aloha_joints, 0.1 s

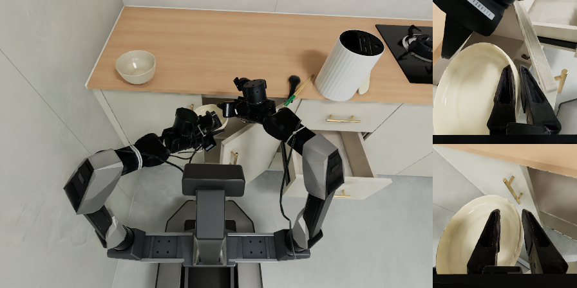R joints 34 106 -98 21 7 20, 382 -37 238, 63 62 -48, 48 -79 -38, 27. L joints -49 100 -77 1 -3 22, 289 -30 222, 56 -73 -40, -83 -45 -34, 9. Camera -165 0 836, 54 -2 -84, 0 -100 3
[-0.864, 1.753, -1.342, 0.012, -0.047, 0.377, 0.09, 0.598, 1.858, -1.710, 0.364, 0.121, 0.353, 0.26]

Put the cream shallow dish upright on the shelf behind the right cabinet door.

[-0.865, 1.754, -1.346, 0.013, -0.042, 0.380, 0.00, 0.594, 1.863, -1.751, 0.421, 0.121, 0.352, 0.27]
